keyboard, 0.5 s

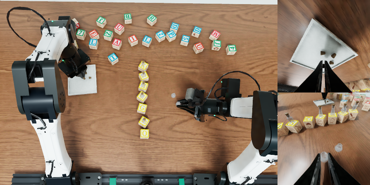R 169 849 259, -88 43 21, 24 2 97, 17. L -206 846 373, 13 98 -16, 73 1 68, 7. Camera 877, 2 94 34, 100 -2 0

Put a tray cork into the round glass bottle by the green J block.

R> x5 L> a1 x4
